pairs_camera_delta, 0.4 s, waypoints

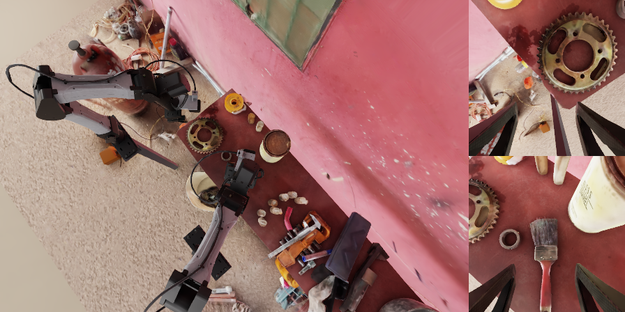R 31 42 838, 12 -37 92, 98 21 -4, 67. L -197 -173 879, 27 17 95, 2 98 -18, 67. Camera 946, 0 -18 -98

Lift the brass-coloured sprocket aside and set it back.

R: position x=+2 y=-8 z=-16 rotation rx=+2.0 ry=+1.0 rz=-0.2 grip=+1 | L: position x=+3 y=-4 z=-5 rotation rx=+0.1 ry=+0.9 rz=+0.2 grip=-1
